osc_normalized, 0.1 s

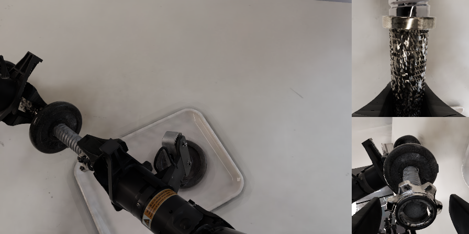R 297 125 119, 54 79 -29, -24 -19 -95, 68. L 396 262 63, 16 -41 -90, 82 -45 35, 23. Camera 92 -18 647, 48 5 -88, 11 -99 0

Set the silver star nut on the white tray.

[-0.004, -0.001, -0.001, -0.082, -0.126, 0.027, 0.32, 0.000, 0.000, 0.000, 0.000, 0.000, 0.000, 1.00]
